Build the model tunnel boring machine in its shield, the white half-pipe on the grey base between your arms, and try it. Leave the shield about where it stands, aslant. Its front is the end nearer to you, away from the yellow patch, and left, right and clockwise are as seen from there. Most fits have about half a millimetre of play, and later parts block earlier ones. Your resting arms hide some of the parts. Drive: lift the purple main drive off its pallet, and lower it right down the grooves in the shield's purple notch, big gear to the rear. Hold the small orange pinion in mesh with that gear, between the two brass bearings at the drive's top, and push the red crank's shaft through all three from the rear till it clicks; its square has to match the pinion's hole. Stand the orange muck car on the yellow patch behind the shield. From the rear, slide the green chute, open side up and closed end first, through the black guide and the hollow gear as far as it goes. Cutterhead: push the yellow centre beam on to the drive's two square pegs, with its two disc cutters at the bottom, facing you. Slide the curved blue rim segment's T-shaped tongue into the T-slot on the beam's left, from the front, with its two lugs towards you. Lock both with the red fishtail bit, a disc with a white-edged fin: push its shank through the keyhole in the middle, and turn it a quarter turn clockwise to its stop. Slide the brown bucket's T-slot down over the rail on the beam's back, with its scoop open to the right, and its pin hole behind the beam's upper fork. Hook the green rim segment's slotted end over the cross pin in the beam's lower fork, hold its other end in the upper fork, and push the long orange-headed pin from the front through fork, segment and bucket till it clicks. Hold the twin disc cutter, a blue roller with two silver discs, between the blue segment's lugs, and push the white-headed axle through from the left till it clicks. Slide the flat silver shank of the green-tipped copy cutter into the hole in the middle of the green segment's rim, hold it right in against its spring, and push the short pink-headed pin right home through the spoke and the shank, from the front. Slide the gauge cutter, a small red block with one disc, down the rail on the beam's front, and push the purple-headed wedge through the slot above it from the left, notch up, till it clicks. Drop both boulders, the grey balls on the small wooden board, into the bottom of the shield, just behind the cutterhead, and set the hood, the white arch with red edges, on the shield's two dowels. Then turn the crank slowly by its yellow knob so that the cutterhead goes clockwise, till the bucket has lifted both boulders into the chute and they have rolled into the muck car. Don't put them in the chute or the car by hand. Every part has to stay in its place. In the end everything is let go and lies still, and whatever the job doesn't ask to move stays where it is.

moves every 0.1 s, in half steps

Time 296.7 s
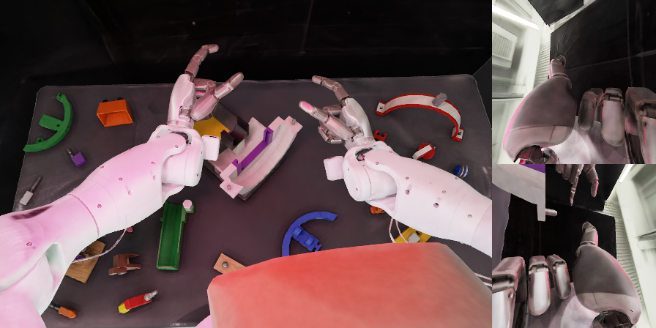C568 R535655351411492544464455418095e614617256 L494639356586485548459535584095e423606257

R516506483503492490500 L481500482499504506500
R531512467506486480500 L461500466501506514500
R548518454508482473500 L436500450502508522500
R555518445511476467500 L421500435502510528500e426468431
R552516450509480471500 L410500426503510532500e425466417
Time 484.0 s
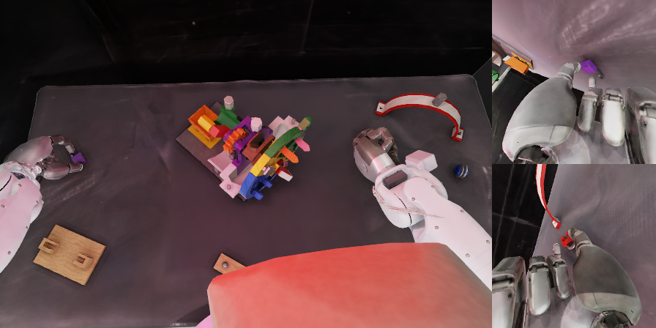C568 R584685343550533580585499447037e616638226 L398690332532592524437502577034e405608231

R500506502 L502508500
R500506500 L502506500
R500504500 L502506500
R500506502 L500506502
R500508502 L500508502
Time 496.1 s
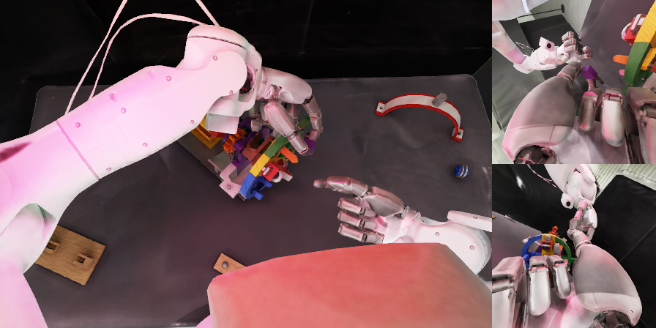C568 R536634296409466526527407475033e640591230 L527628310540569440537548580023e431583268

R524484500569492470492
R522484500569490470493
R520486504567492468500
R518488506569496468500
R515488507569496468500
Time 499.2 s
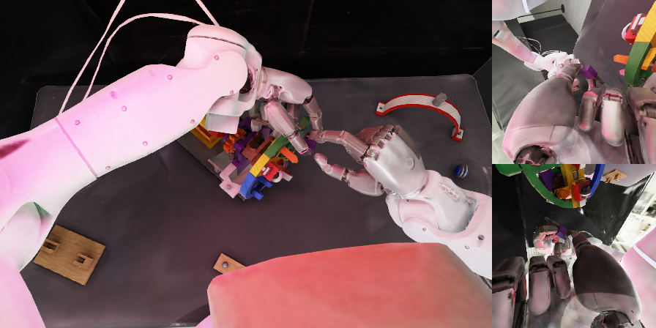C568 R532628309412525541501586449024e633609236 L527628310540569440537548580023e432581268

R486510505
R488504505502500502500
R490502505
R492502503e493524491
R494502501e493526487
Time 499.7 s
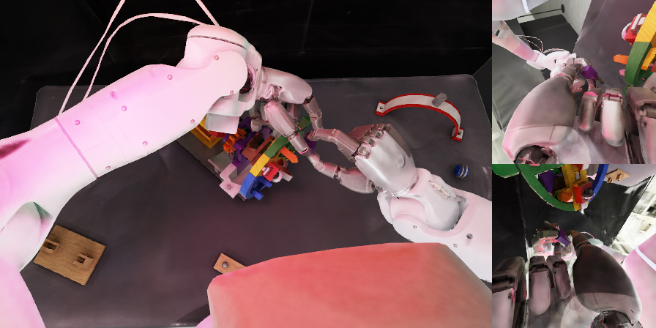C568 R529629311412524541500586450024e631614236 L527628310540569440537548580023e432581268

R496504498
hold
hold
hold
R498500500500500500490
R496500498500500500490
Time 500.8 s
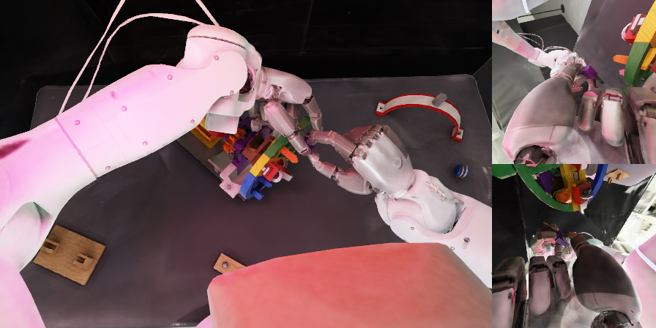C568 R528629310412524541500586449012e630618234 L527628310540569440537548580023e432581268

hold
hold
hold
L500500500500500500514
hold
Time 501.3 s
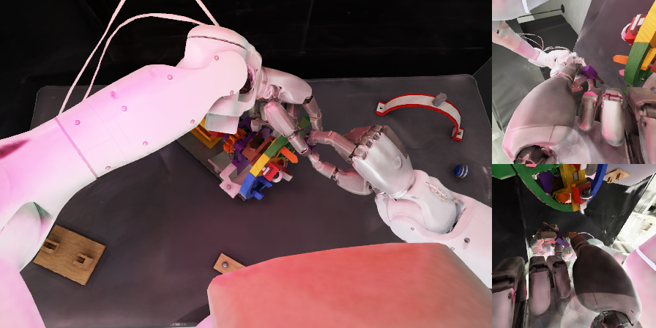C568 R528629310412525541500586449012e630619234 L527628310540569440537548580027e432581268

L498500502500500500510
Re495518488 L494500501
Re493520485 L485486509
L480470518
L457472528514504501500
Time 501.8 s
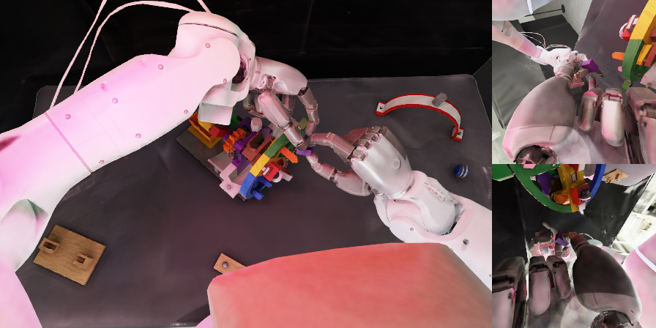C568 R528630310412525541501586449012e629621232 L523624313539570441537546580034e430579267

L435482530528508502500
R503504510492510505491e492526479 L413500535542512504493
R505510516483520511491e488534475 L399514535552516505493e442486455
R510518523472532520491 L395520535554516505500e442486451
R517522532463540529491 L397520535554518505500
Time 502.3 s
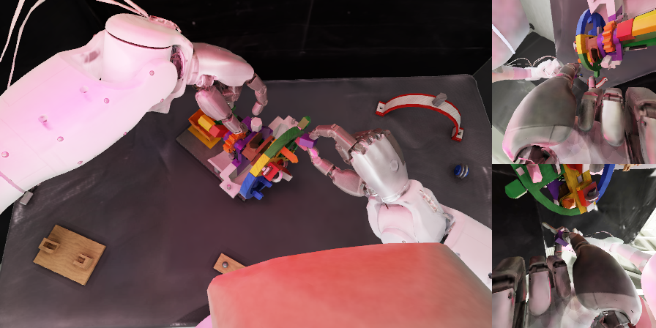C568 R530632315419523553480575437012e627626228 L499626323530591473548510587030e417577257

R525524532459538535491 L401522532550518506500
R531522531455534538491 L407524530548518506500
R534524529454528542491e469546463 L426526524538516505500
R534526527456524546491e463550461 L442530519528512504500
R526532524464518547491 L471528512516508501500
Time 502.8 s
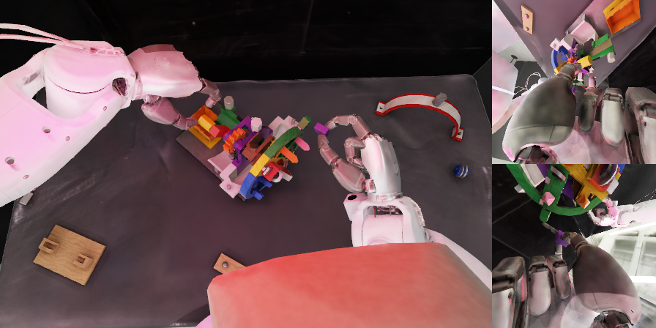C568 R538638323427517566439529426012e620636221 L480633329525597503561482577030e409578248

R518530522472512548491 L494526503
R513526515481510538491 L500514500
R507520511489510529491e449544463 L498504500
R503510506495506516491e461534468
R502506500
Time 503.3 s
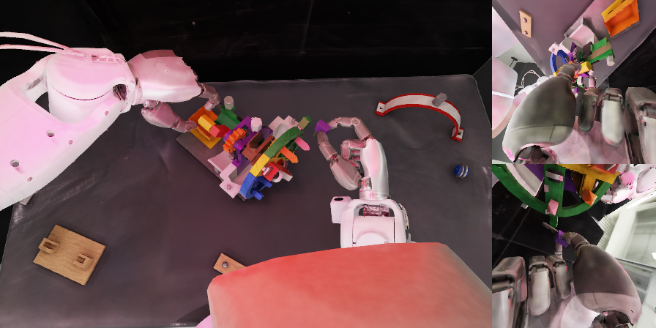C568 R539643326429507570430501428012e611644217 L479636330525597504562481577030e409579248

R506502501
R506502501
R504502500
hold
hold
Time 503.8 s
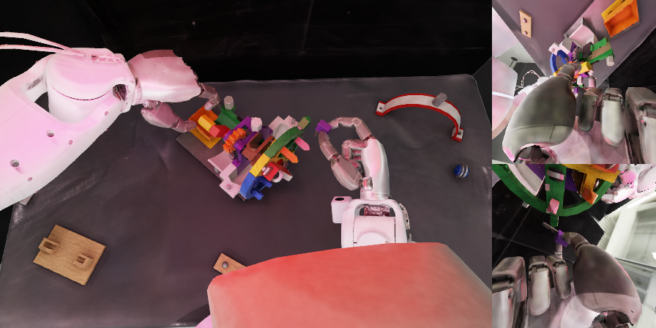C568 R540643326429507570430501429012e611644217 L479636330525597504562481577030e409579248

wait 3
L504512500
L506522503
L506522501
L506518501
L504514500
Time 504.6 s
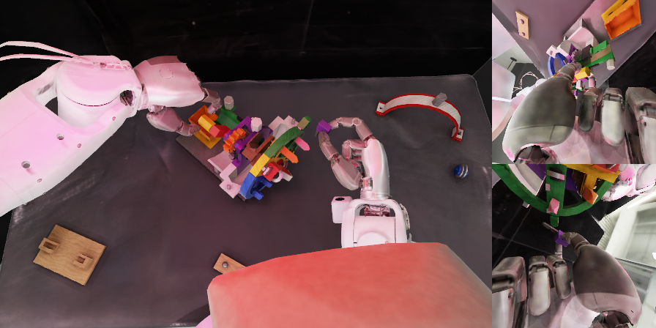C568 R540643326429507570430501429012e611644217 L480640330525597504561481577030e410580249

L502508500
L502504500502500500490
L502502498502500500490
L502502496500500500491
L502502498500500500494
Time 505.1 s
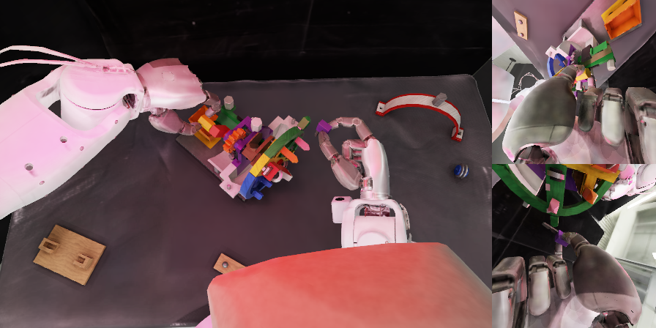C568 R540643326429507570430501429012e611644217 L481641330524597505561481577016e410581249

L502502498500500500494
L502502498500500500494
L502502498500500500494
hold
Le502490502
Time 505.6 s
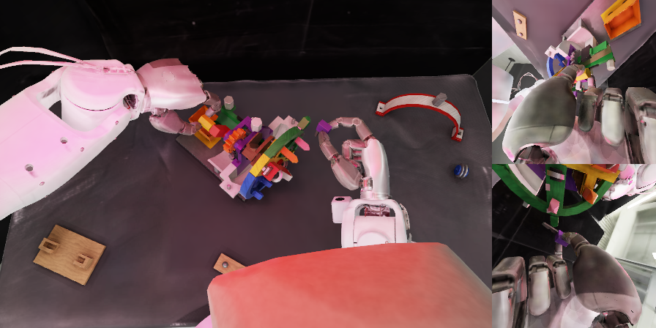C568 R540643326429507570430501429012e611644217 L481641330524597505561480577016e410581249

Le502490502
hold
hold
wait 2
L498502496
L497504494
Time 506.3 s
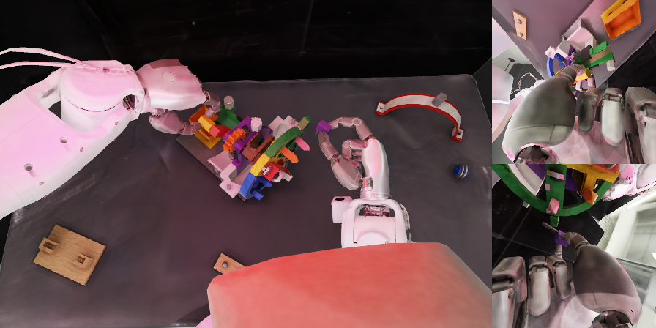C568 R540643326429507570430501429012e611644217 L481641330524597506561480577016e410580249

L495506494
L495510492
L495512492
L493514491
L495514492
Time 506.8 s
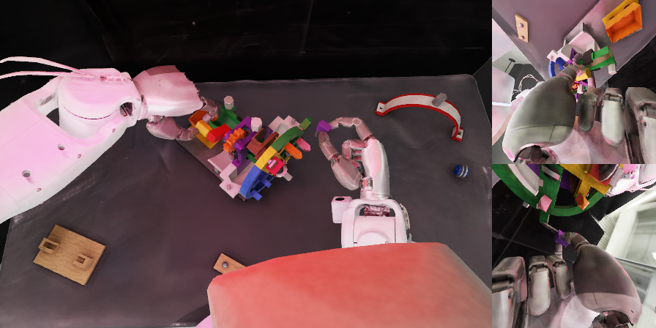C568 R540643326429507570430501429012e611644217 L479644328524597505561480577016e409581248

L495516494
L496516496
L498518496
L500516498
L500516498
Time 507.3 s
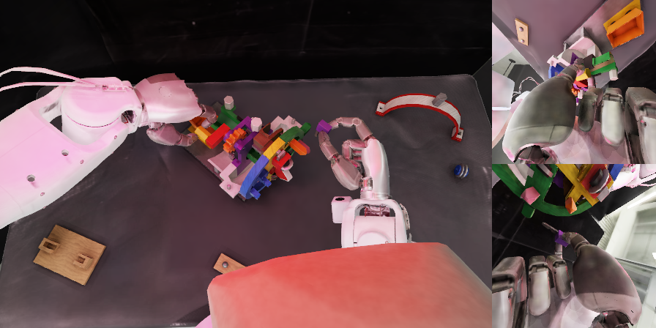C568 R540643326429507570430501429012e611644217 L478648327524597505561480577016e409582248

L502516500
L502516502
L504516502e509494511
L504516502e509492513
L506512505
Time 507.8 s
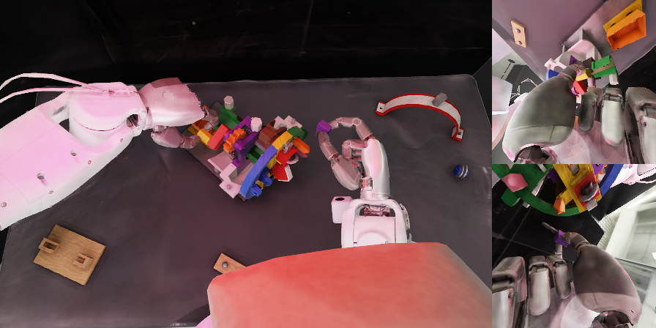C568 R540643326429507570430501429012e611644217 L479652328524597505561480577016e411582250

L508512505
L507512507
L507512509
L509510509
L509508509
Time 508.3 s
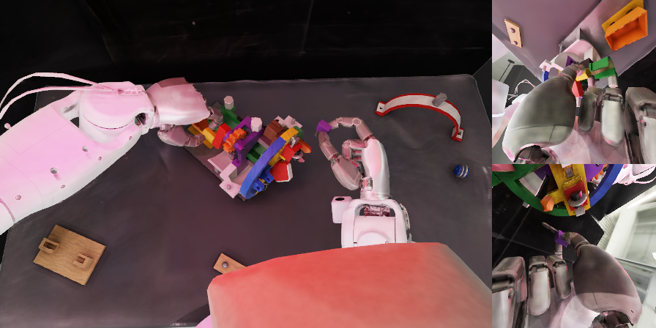C568 R540643326429507570430501429012e611644217 L481655330524597505561481577016e413583253

L511506509
L511504509
L511502511
L511502511
L511500511
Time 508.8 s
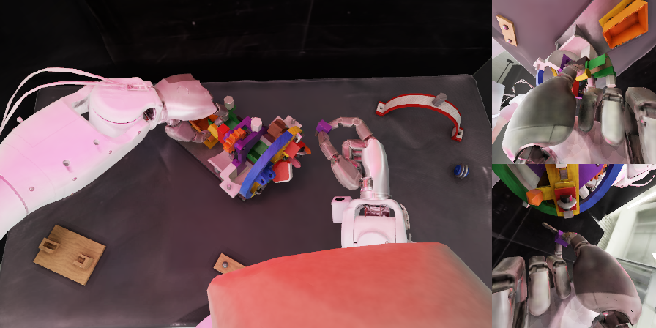C568 R540643326429507570430501429012e611644217 L484656333524597505561481577015e416584256

L511498511
L511496509
L511494509
L509492511
L509490511
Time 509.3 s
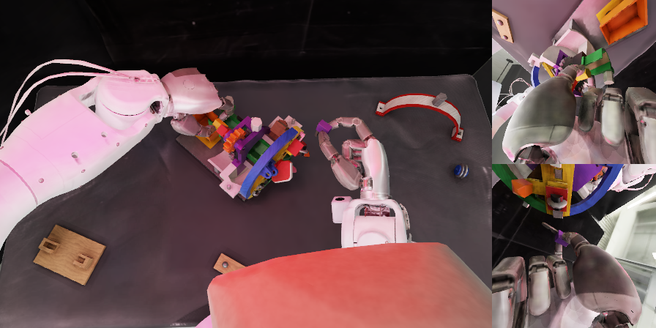C568 R540643326429507570430501429012e611644217 L486655336524597505561481577015e418584258

L509488509
L509486509e511484511
L509484509e509482509
L509482509
L506484505
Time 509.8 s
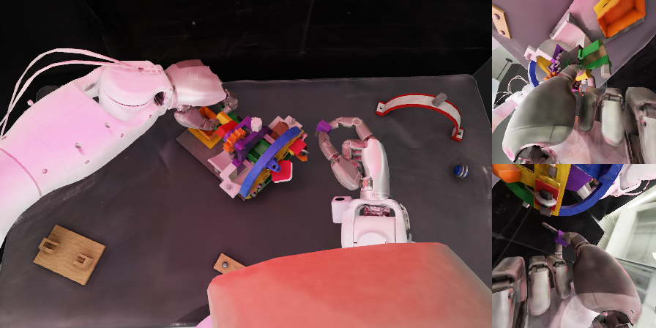C568 R540643326429507570430501429011e611644217 L488652338524597505561481577015e420582260

L506482503
L504484502
L502486500
L502488498
L500492498
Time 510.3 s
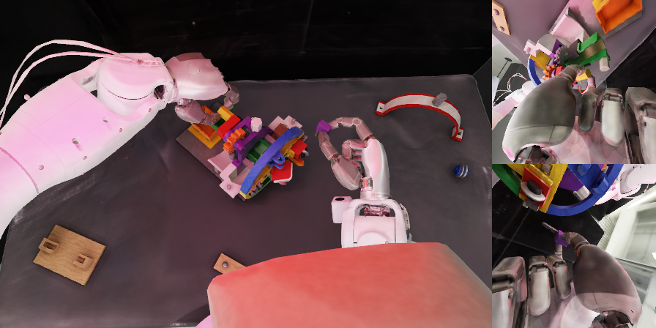C568 R540643326429507570430501429011e611644217 L489648339524597506561480577015e420581260

L500500498
L500504498
L500506498
L498506498
L498506498
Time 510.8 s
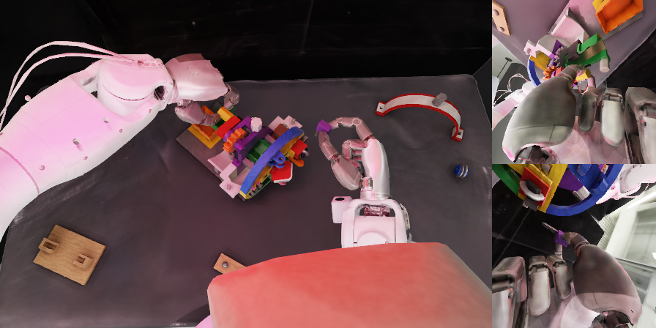C568 R540643326429507570430501429011e611644217 L489649339524597505561480577015e420581260

L498508498
L500504498
hold
hold
hold
R486502495504500496492
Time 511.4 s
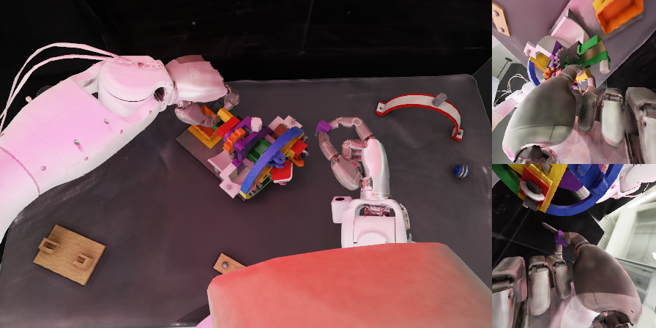C568 R540644326429507570430503429011e610645216 L489650339524597505561480577015e420581260

R471504491509500493492
R468508493509500493492
R472512498506500495492e454528480
R486506501e462524479
R496504500
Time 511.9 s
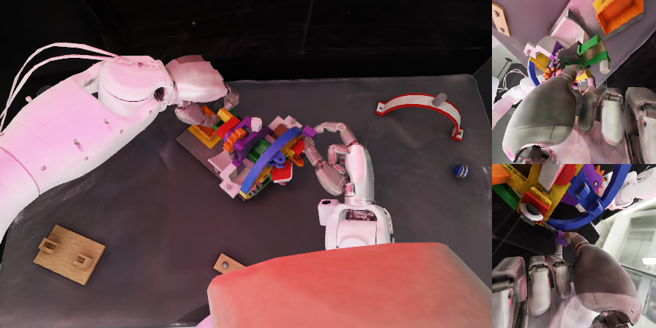C568 R533646325429507570430510429011e603649214 L489650339524597505561480577015e420581260

hold
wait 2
R498502502
R496504504
R496502504e473512486
R498504502e470516479
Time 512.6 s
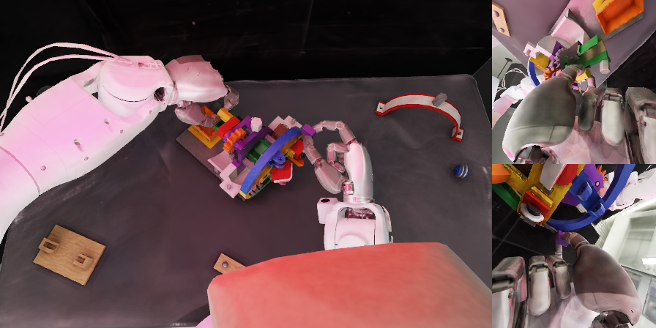C568 R533646326429507570430510429011e601650213 L489650338524597505561481577015e420581260

R498508500
R498506500
R500506500
R500506500e479508486
R500506500e475510482
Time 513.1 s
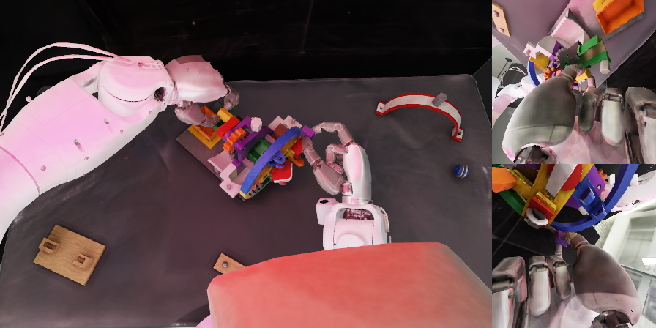C568 R533648326429507570430510429011e597652211 L489650338524597505561481577015e420581260

R498506498
R500504500
R500506500
R500508500e485506491
R500506500e481506488
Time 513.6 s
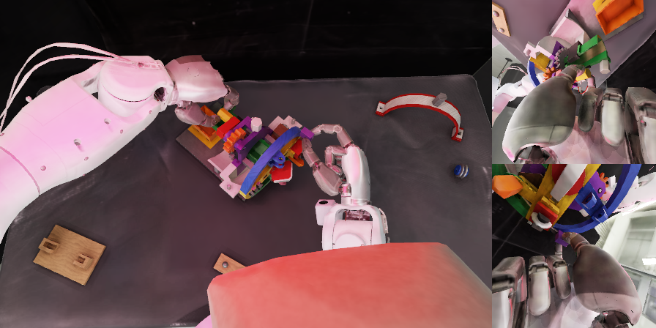C568 R533649326429507570430510429011e595653209 L489650338524597505561481577015e420581260

R500508500
R500508500
R500508500
R500506500
R500506500
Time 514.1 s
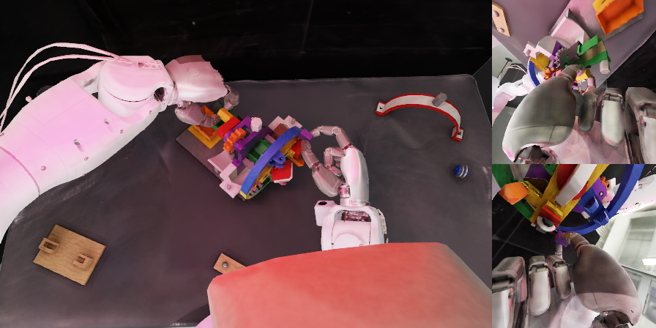C568 R533651326429507570430510429011e593653208 L489650338524597505561481577015e420581260

R500508500e485504493
R500508502e483504490
R500508500
R500508500
R500508500
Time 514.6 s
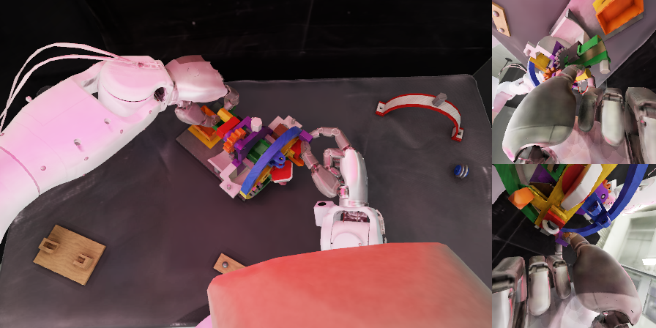C568 R533653326429507570430510429011e591654207 L489650338524597505561481577015e420581260

R502508500
R502508500
R500506500
R500506502e486504495
R500506502e486504495
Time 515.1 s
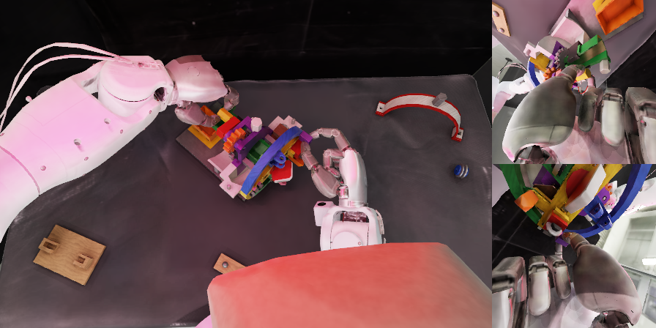C568 R533654326429506570430510429011e590654207 L489650339524597505561480577015e420581260

R500506500
R500500500
hold
hold
hold
hold
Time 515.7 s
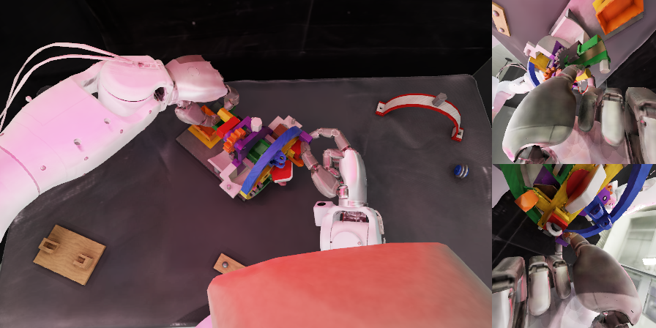C568 R533654326429506570430510429011e589654207 L489650339524597505561480577015e420581260

R500502500500500500514 L500500498498500500514
L498500500
R502504498500500500512 L496500500500502500510
R502504496 L494498503
R517500483 L496478504
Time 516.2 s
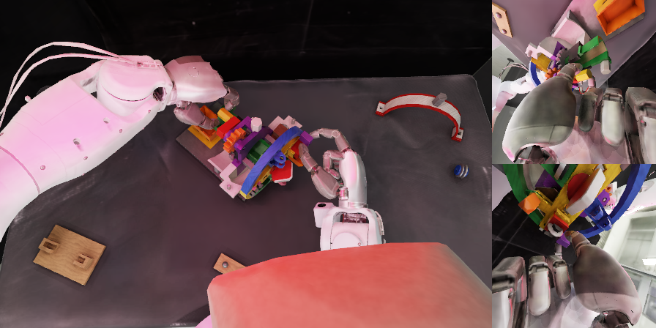C568 R534655325429507570430510429021e591653206 L489649338524597504562481576026e419581259

R533496471 L498458502
R559506471495496490500 L470458497499488494500
R580512475490492481500 L441466491497476488500
R598520486483490468500 L409492484497466484500
R609528497477488460500 L391514479496460482500
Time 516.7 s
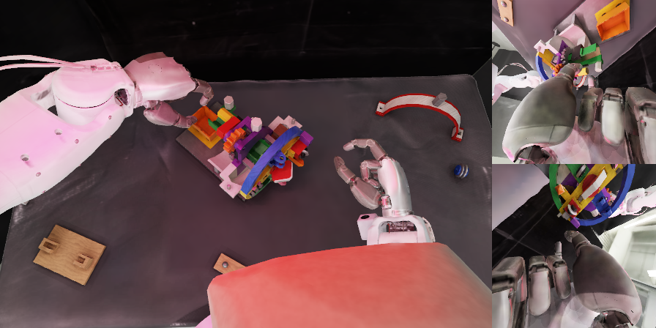C568 R554658320428527564437514423021e609645199 L475643335533594508544478587026e410579248

R612530504476488458507 L386530474494456481500
R610530506476488456507 L388532474496456482500
R612528506474488456509e590414526 L386536472495456484500
R612526506474488456507e580410531 L388538472493456483500
R612524508474488456511 L390538472493456483500
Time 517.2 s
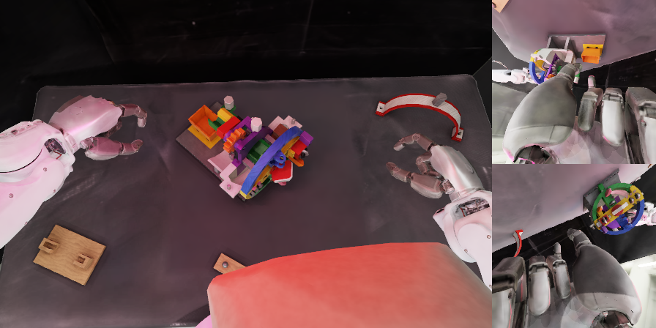C568 R584667321442569543454516413034e631625204 L445652327543588519502479598026e399582229

R612524508474490456509 L388540470495456486500
R612524504474492456505 L390542468495454486500
R610524502474492458500 L392540469495454486500
R610524502474494458500 L390540468495454488500
R612524500474494458500e511466531 L390542468495454488500
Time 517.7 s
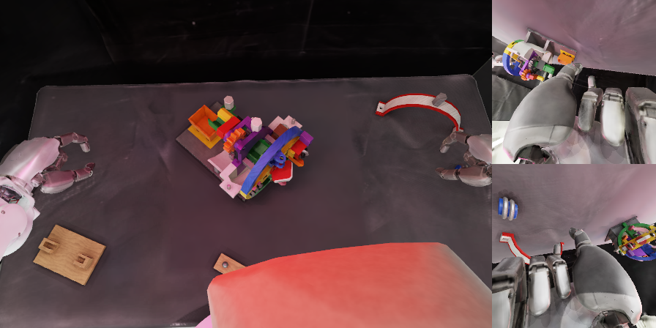C568 R614675321474595518466508406040e639612212 L417663319544584534458486590026e396583217

R600526499477494462500e505480531 L392542469495454488500
R588528500479496466500 L394542469495454490500
R560532501484498477500 L394544467495454492500
R536534503489498487500 L396546467495454492500
R516526501495498494500 L396548467497452492500
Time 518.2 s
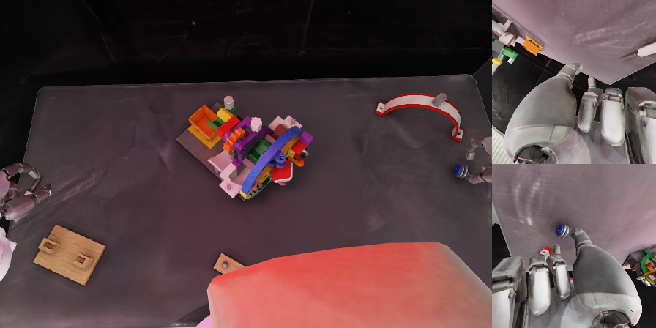C568 R633683320498600502470501405040e638613218 L388675310534581548422495563026e396585216

R500510502 L402550467497454492500
L418550473497462494500
L435548480496468496500
L461544491498480498500
L482540496500490498500
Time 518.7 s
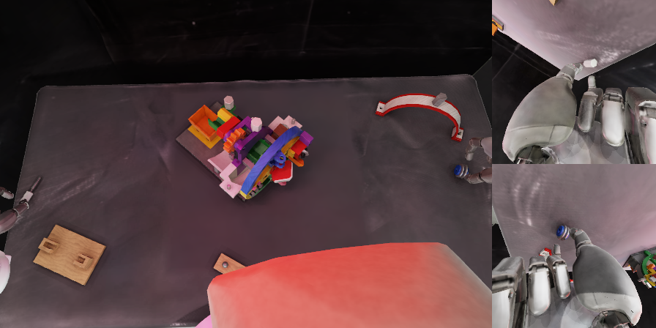C568 R633684320498600502470501405040e637613218 L371688305523581554407501538026e397589221

L494522499
L500506500
L498500502
hold
hold
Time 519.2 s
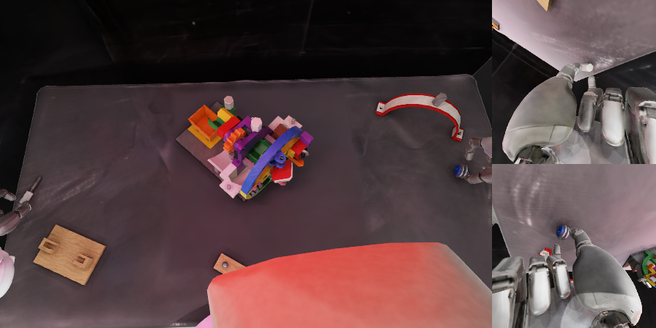C568 R633684321498600502470501405040e637613218 L371690305522581554407501537026e398591223

hold
R500504500
R500506500 L500502502
R500506500 L500504502498502502500
R500506500 L500506500
R500508500 L500506500
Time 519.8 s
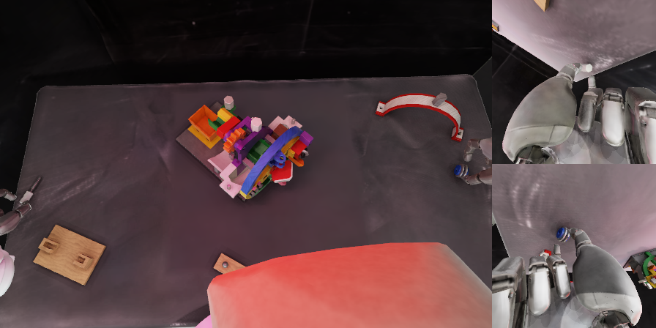C568 R633686320498600502470501405040e637614218 L371690305522582553407501538026e398592224

R500506500 L502504500
R500504502 L500504502
R500504502 L500504502
R500506500 L502504500
R500506500 L500506500
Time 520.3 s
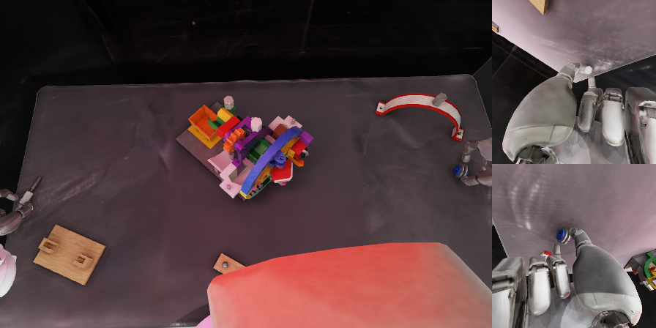C568 R633687320498600502470501405040e637615219 L371692305522582553407501538026e398592224

R500506500 L500504502
R500506502 L500504502
R500506502500498500500 L500504502498502502500
R500506500 L502506500
L500504500
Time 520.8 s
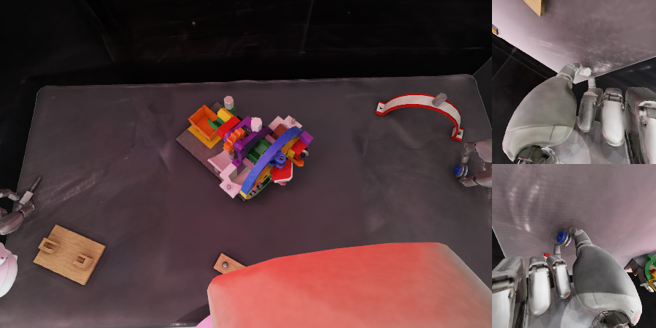C568 R633689321498600502471501404040e636616219 L371693305522582552408500538026e399593225

R500504502 L500504500
R500506500 L500504502
R500504500 L500504502
R500504500 L500504500
R500504500 L502504500
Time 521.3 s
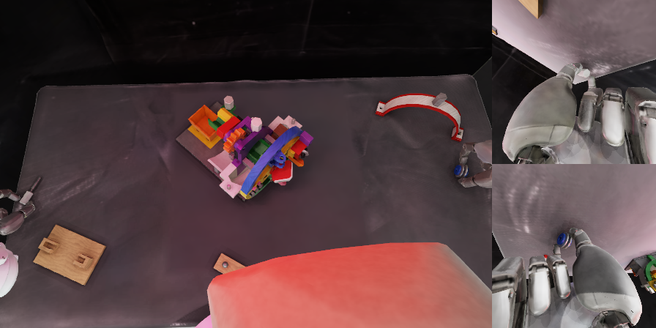C568 R633690320498600502471501404040e636616219 L371694306522582552408500538026e399594226

R498502500500498500491 L502502502500500500487
R498502500500498500491 L502500502500500500487
R498500502500500500489 L502500502500500500488
R498500502500500500494 L500500502500500500495
R498500500500500500490 L500500502500500500495
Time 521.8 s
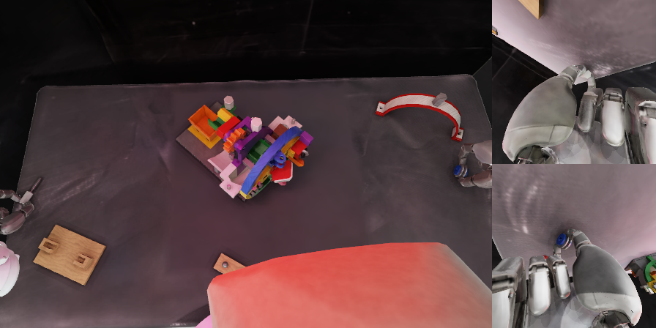C568 R632691320498600502472501404032e636617220 L371694306522582552408500538013e399594226

R498498500500500500490 L502498502500500500495
R500498500500500500490 L502498502500500500495
hold
hold
hold
R492478499502500504490 L506476503500502502490
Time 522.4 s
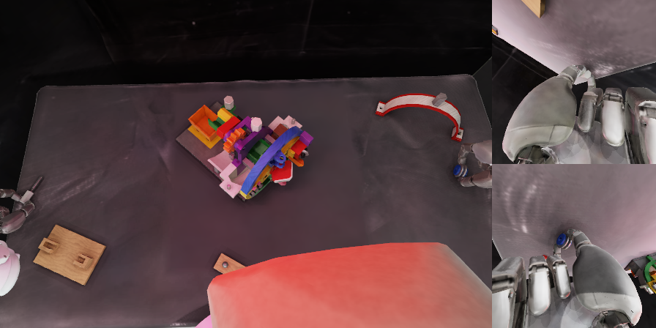C568 R631690321497600502472501404032e636616219 L372693306522583552408500539013e399593225

R484456499503500508490 L512454503500506502490
R452454494510498519490 L536434507499518506490
R419456489515496531490 L563426512497528512490
R401462485519496540490 L583426517499536514490
R393464487520496542490 L591426518501540516490
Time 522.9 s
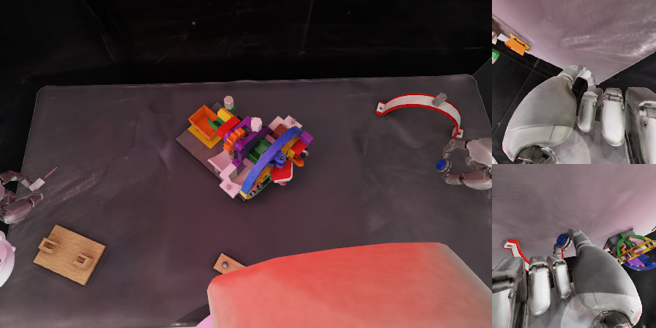C568 R612678319470594515473507404032e639611213 L388675309526586544421493561013e396584214

R391468484518496542490e507484485 L593430516502540518490
R389468484518496542490e505490488 L595434516502540518490
R391468481518498542490 L597438514500540520490
R389470478520498544490 L599438515500540522490
R389470478520500544490 L601440515502538522490
